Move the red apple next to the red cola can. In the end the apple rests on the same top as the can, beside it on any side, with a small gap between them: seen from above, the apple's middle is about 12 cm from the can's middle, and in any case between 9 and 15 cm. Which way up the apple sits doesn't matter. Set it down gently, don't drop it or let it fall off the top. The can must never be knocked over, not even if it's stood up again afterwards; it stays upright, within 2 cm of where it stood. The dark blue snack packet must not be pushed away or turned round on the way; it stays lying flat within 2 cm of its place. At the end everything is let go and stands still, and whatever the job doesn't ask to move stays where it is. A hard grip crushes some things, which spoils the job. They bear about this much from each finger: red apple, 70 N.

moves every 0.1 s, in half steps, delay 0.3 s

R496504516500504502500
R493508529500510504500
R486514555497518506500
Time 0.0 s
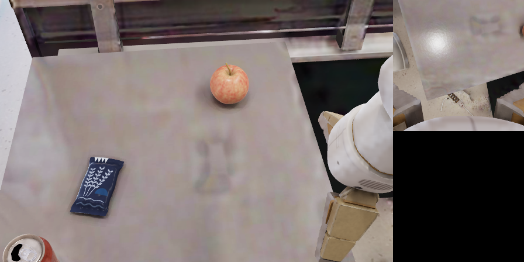C551 R539624326478594525485522404170e560585220

R482518573497522506500
R474524592497526508500
R473526602497530510500
R471528606495530510500
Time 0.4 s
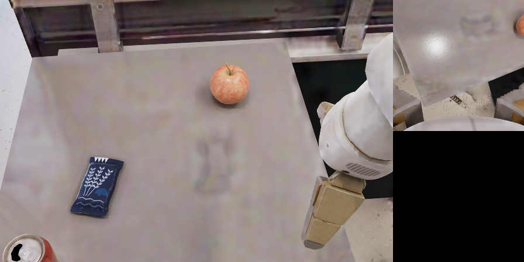C551 R537625334478594527474521406170e560586226

R471528606495530510500
R471528606495530510500
R471528606497532510500
R471532606497532510500e456524596
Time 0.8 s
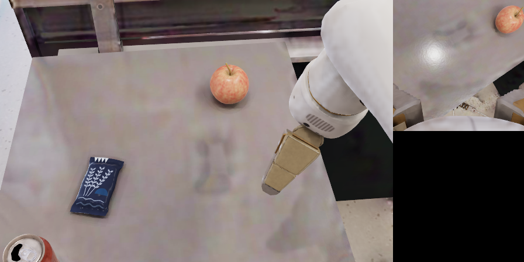C551 R532630357478593531449516415170e557590246

R471532606495530510500e450528597
R469532605495530510500
R467538605495532510500
R474538594495528508500
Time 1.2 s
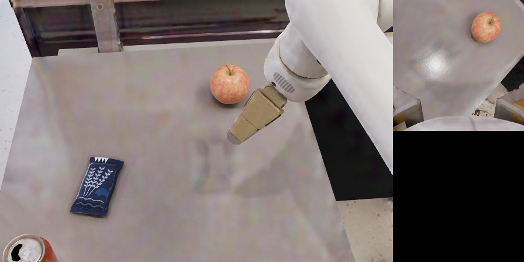C551 R527634378478591534429510430170e550596266

R475538582495524506500
R481534564497520506500
R483532550498516504500
R491522533498510502500
